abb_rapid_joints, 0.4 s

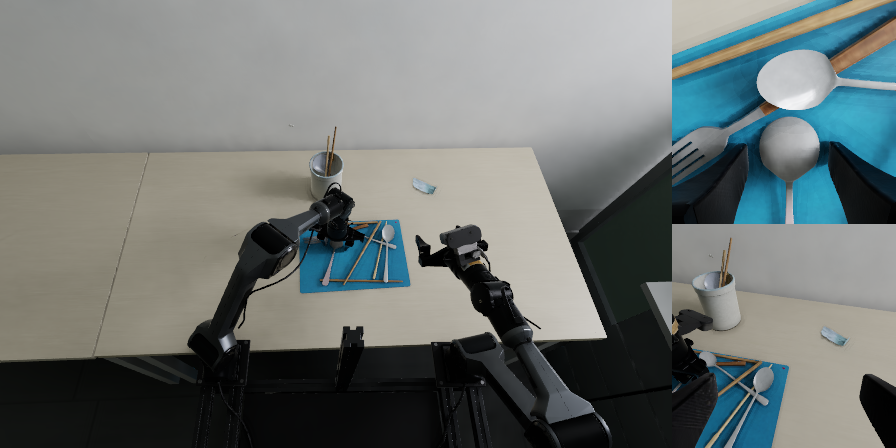R joints 13 42 -22 14 10 -16, 252 -233 245, 87 23 -44, 26 -97 1, 100. L joints -41 134 -101 0 64 -26, 345 15 18, -2 1 -100, -23 -97 0, 58. Camera -188 39 1046, 51 -2 -86, 0 -100 2
T_ROB_R: MoveAbsJ [12.7,42.3,-22.2,13.9,9.7,-16.2], vmax, fine, tool0;
T_ROB_R: g_MoveTo 99.7;
T_ROB_L: MoveAbsJ [-40.8,134.4,-100.9,-0.1,63.5,-25.6], vmax, fine, tool0;
T_ROB_L: g_MoveTo 58.0;

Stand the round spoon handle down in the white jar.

T_ROB_R: g_MoveTo 99.8;
T_ROB_L: MoveAbsJ [-40.7,134.0,-99.5,-0.1,61.4,-25.4], vmax, fine, tool0;
T_ROB_L: g_MoveTo 58.6;
